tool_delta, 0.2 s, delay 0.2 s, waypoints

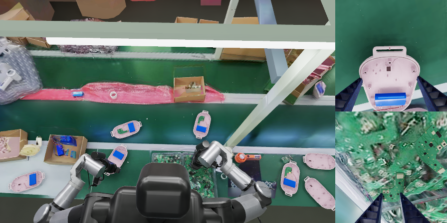R 134 1288 279, -17 98 6, -34 0 -94, 30. L -341 1303 263, 8 98 16, -89 0 45, 93. Camera 1337, -1 90 43, 100 1 0

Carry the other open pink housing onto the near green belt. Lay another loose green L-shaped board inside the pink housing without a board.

R485495464500499500489 L483492473500500500489
